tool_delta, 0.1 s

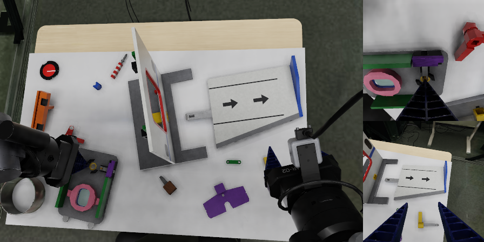R 119 655 85, -17 67 73, 97 0 23, 57. L -362 820 68, 14 99 -3, 23 0 97, 0. Camera 856, -13 97 21, 99 13 0

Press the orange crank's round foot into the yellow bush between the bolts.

R500500500500500500501 L510499500500500499500
